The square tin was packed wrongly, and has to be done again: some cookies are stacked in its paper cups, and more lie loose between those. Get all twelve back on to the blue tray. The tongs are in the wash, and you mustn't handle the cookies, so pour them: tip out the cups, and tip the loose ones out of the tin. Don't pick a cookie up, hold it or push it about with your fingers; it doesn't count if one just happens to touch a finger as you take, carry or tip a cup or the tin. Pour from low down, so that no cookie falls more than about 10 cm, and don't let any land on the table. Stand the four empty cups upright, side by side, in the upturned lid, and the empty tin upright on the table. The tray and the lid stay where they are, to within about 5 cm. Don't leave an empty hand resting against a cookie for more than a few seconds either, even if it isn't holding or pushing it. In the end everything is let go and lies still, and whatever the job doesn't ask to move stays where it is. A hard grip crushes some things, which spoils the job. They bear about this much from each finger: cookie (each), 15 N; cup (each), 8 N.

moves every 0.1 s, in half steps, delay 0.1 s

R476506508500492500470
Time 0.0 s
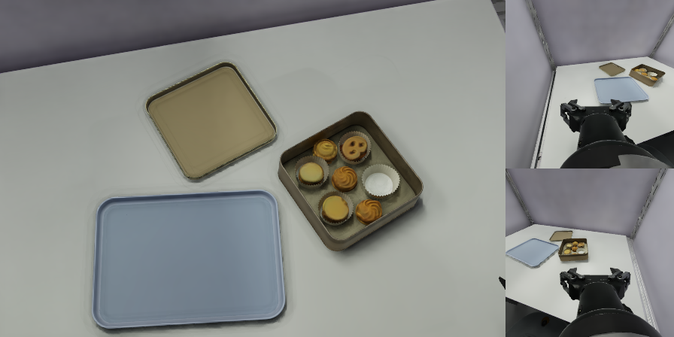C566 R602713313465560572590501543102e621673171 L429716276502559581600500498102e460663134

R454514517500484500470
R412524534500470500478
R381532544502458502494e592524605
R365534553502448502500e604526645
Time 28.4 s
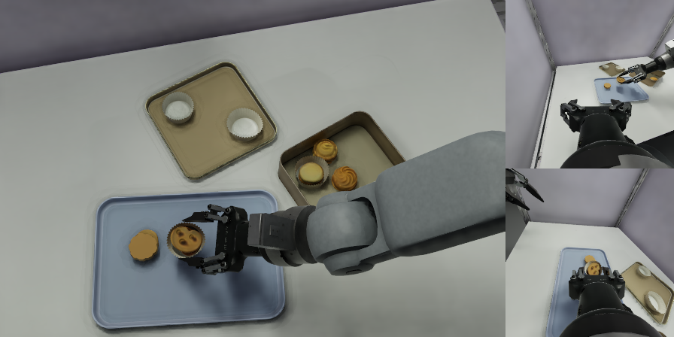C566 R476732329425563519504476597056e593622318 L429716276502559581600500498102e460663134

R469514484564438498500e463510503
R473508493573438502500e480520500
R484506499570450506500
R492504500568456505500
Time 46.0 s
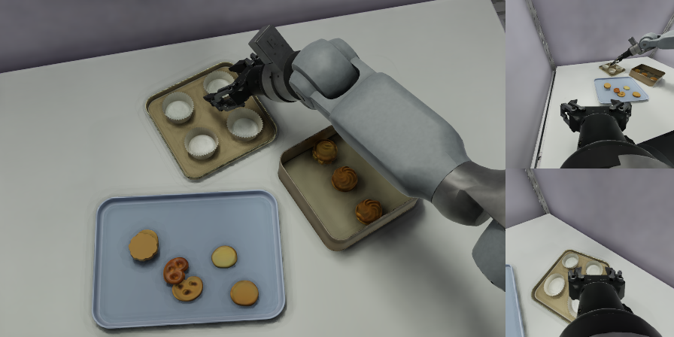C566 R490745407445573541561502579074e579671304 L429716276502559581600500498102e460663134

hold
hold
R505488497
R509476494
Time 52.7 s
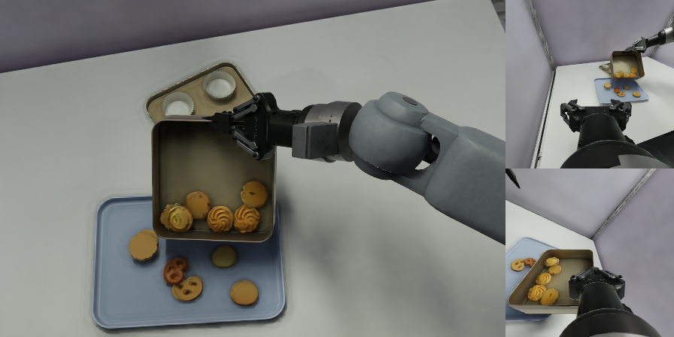C566 R485701366420548537501439579002e622670294 L429716276502559581600500498102e460663134

R442444444565472499498
R463464438561478502499e511512486
R480476437554484504498e517518475
R493494442546490505498
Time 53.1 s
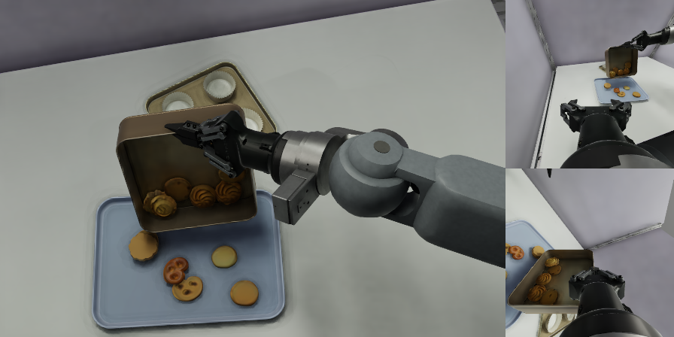C566 R474690355414529541489410542002e621669294 L429716276502559581600500498102e460663134

R499502443542492504499
R504508448538494505499
R506514450536494505498
R508512451534496505498
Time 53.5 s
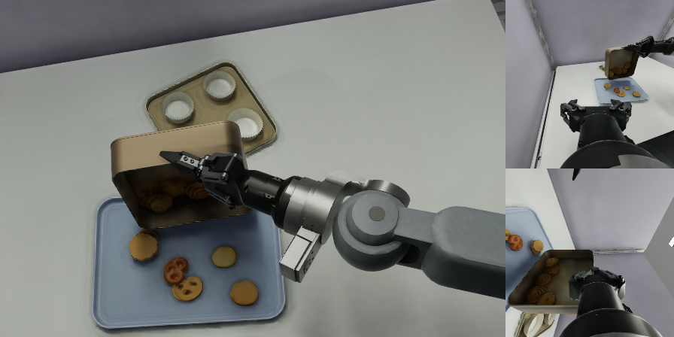C566 R473689343411512543492401510002e625672289 L429716276502559581600500498102e460663134

R509508453532498504499
R508506449532498504498e510522471
R508504447532500504499e508524469
R510506447529500506499
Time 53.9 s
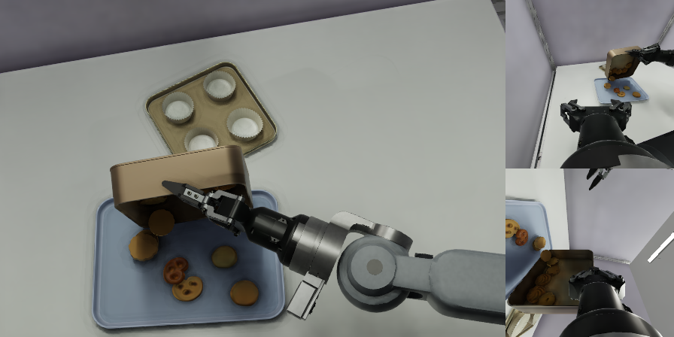C566 R475691332410498543494401484002e627676285 L429716276502559581600500498102e460663134

R510504447531500506499
R509512453530502504499
R509516455528500503499
R506514460524500505499e499528465
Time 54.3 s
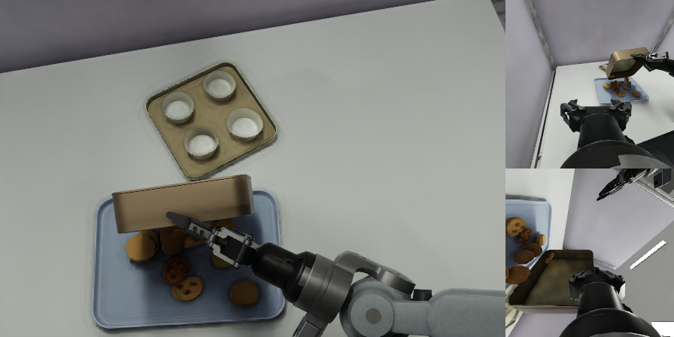C566 R477692321410485541498408461002e627679280 L429716276502559581600500498102e460663134

R506514469520500504499e497532461
R505510483514502503499
R505504495510502502499
hold
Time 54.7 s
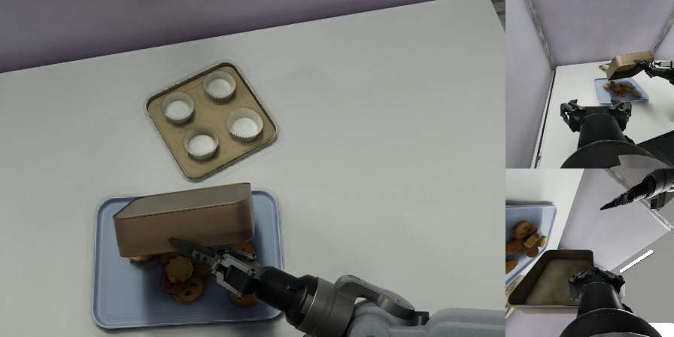C566 R478695314410478538500414450002e627684275 L429716276502559581600500498102e460663134

Re501510486
Re501508486
R501498504
R501496504
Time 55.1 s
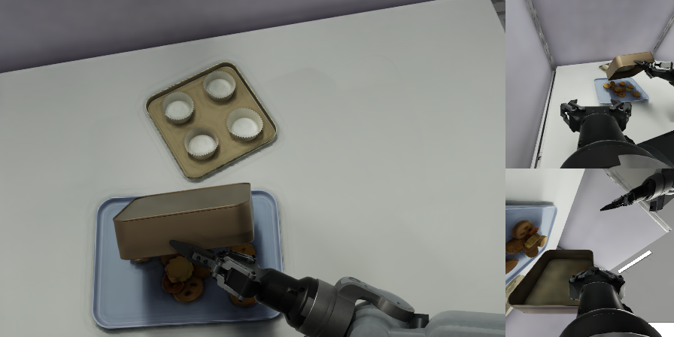C566 R478695313410477537501414449002e627685273 L429716276502559581600500498102e460663134

R501496504
R502498502
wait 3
R501490515490502498499
R502480529482502497499
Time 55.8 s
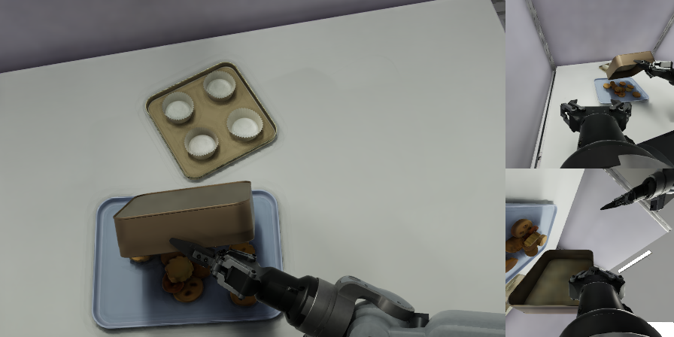C566 R478695314410478538500413450002e627685274 L429716276502559581600500498102e460663134

R507462556468502496499
R509458579454504495499e518480510
R512456596446504496499e512480512
R514462607440506494499
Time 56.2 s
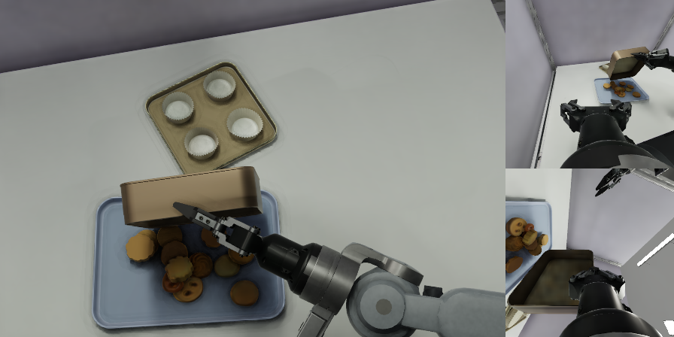C566 R479691328411495545494403478002e630681276 L429716276502559581600500498102e460663134

R521466612442508495499
R522466608444508497499
R539486612444516497499
R554494619443526499499
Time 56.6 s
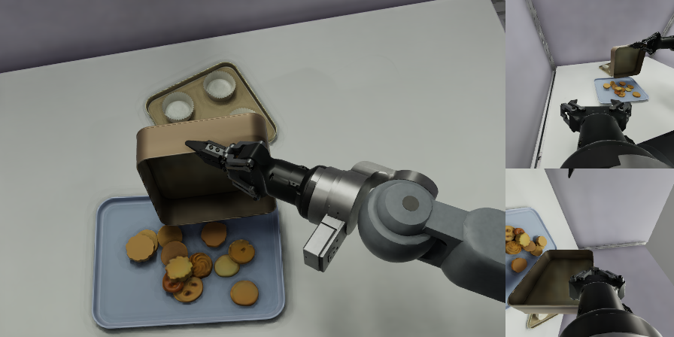C566 R483687351414521546490404526002e629677282 L429716276502559581600500498102e460663134

R586518615438538504499e490508498
R610530613437548508499e494518487
R639556592436556516499
R654564577437560520499
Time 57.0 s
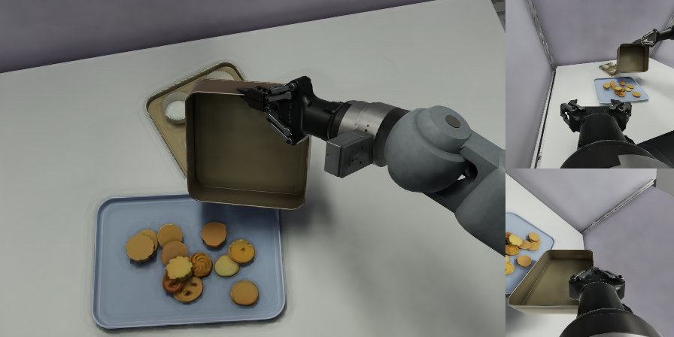C566 R503693374428542555509426567002e628678281 L429716276502559581600500498102e460663134

R664580546442558525499
R664580526450558529499
R647588500456554528499e518546400
R625578488464548530499e507546400
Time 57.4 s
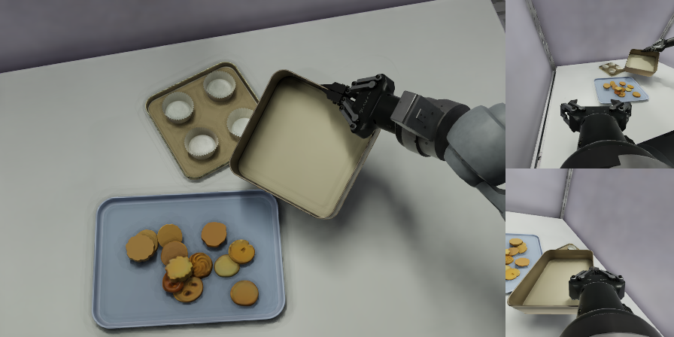C566 R536710382444554563552464577002e633684267 L429716276502559581600500498102e460663134

R606582470471544533499
R601590463475544532499
R575586460481536527499
R553574468486528522498
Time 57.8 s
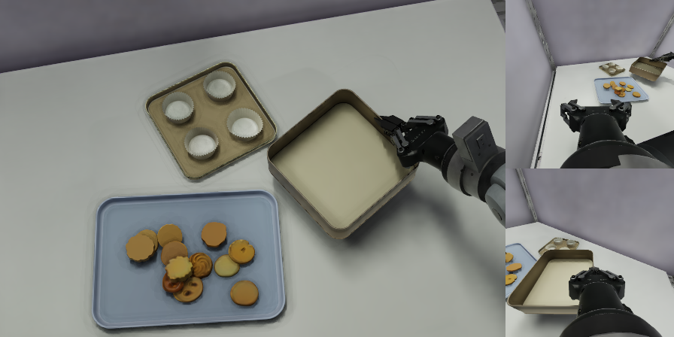C566 R559728376453556568579493560002e633692247 L429716276502559581600500498102e460663134

R526552483491516513499e503504466
R509538494497506504499e513492494
R500528498
R498530500
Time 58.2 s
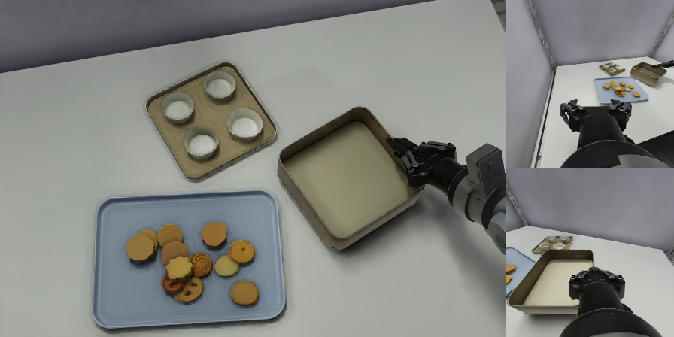C566 R564738372456555570585502552002e633694239 L429716276502559581600500498102e460663134

R500524500
R498516500
R496506499500498502529e511492508
R494504499500498502529e511492508
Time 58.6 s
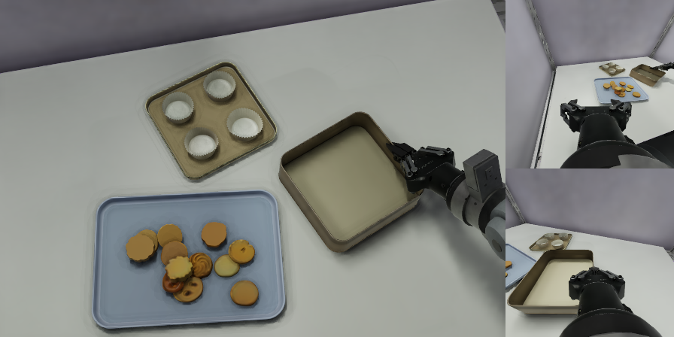C566 R564742372456555570585502552005e632694239 L429716276502559581600500498102e460663134

R502504500500500498522
R500504500500500500506
hold
hold
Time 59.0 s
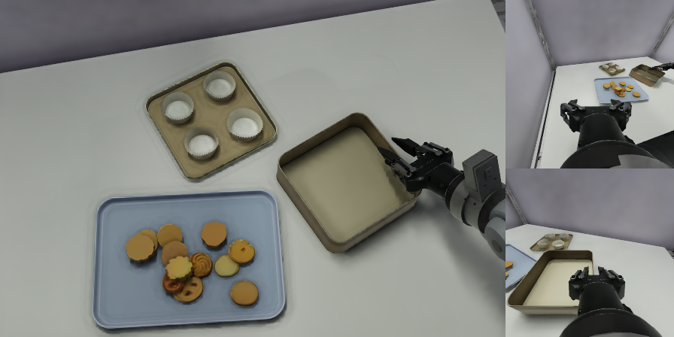C566 R564742372455555570585502552029e633693240 L429716276502559581600500498102e460663134

hold
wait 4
R500488498
R503476494
R506454491
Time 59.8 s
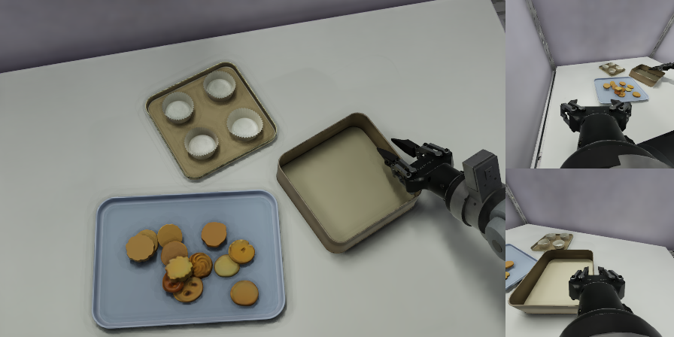C566 R563741372455555570585502553029e634692240 L429716276502559581600500498102e460663134

R510442490
R510434490e536470501
R511434488e542464504
R508452489
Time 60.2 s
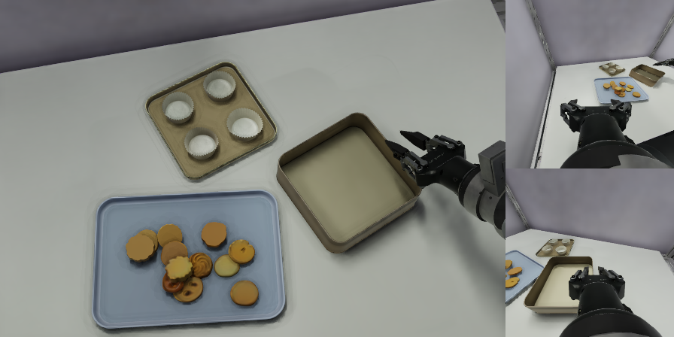C566 R565730370455555570585503552029e639689239 L429716276502559581600500498102e460663134

R502464492
R503482496
R502492498e513486505
Re513486507
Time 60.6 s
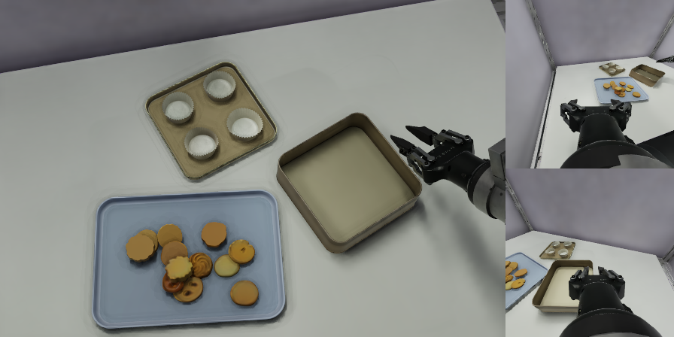C566 R566724369455555570585503553029e642686239 L429716276502559581600500498102e460663134

hold
hold
hold
hold
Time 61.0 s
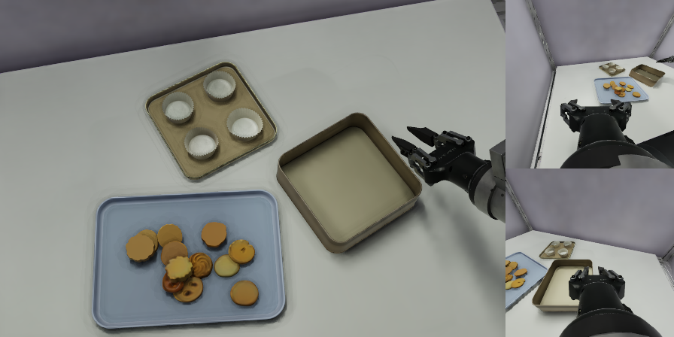C566 R566724368455555570585502553029e644684240 L429716276502559581600500498102e460663134

hold
hold
hold
hold
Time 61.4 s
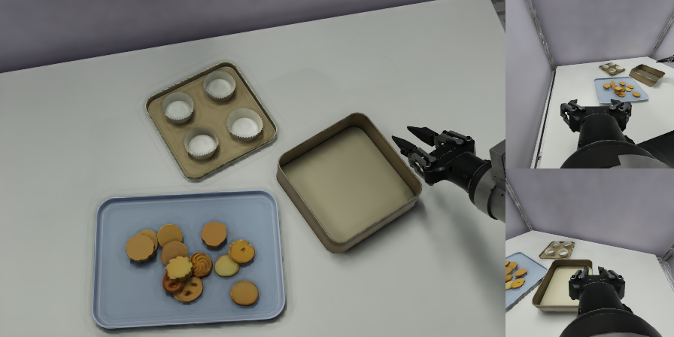C566 R566724368455555570585502553029e644684240 L429716276502559581600500498102e460663134

hold
hold
hold
hold
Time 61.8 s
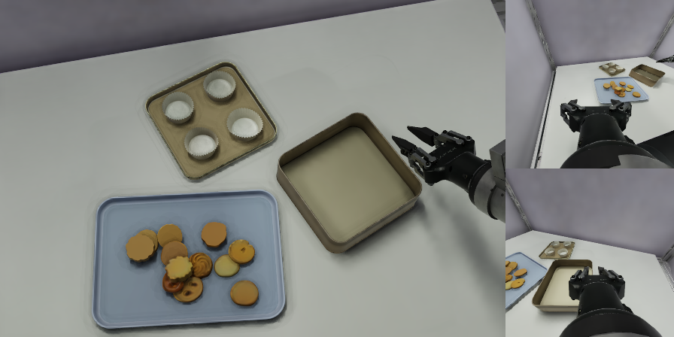C566 R566724368455555570585502553029e644684240 L429716276502559581600500498102e460663134

hold
hold
hold
hold
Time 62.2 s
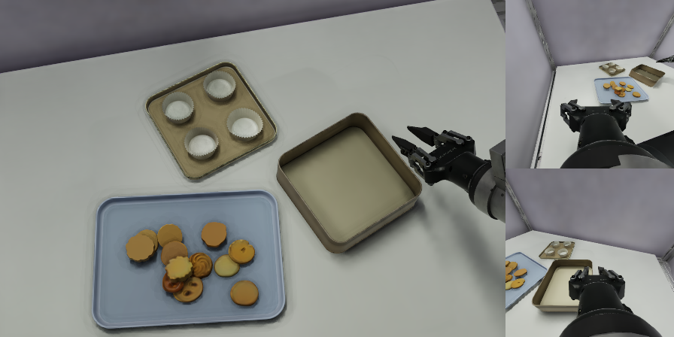C566 R566724368455555570585502553029e644684240 L429716276502559581600500498102e460663134

done
